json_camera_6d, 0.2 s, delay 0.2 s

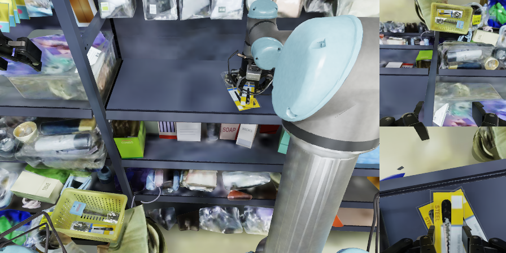R 207 -119 947, 4 61 79, -98 -14 16, 42. L -370 -134 588, 0 20 98, -100 -2 1, 71. Camera 958, 0 -67 -75
{"right": {"position": [0.207, -0.119, 0.947], "rotation": [-0.210, 0.778, -0.592, -0.977, -0.144, 0.158], "gripper": 0.042}, "left": {"position": [-0.370, -0.134, 0.588], "rotation": [-0.022, 0.979, -0.203, -1.000, -0.020, 0.009], "gripper": 0.071}}

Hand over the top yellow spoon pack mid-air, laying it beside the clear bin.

{"right": {"position": [0.130, -0.156, 0.910], "rotation": [-0.212, 0.780, -0.589, -0.976, -0.145, 0.159], "gripper": 0.002}, "left": {"position": [-0.240, -0.125, 0.657], "rotation": [-0.077, 0.995, -0.063, -0.995, -0.073, 0.074], "gripper": 0.072}}
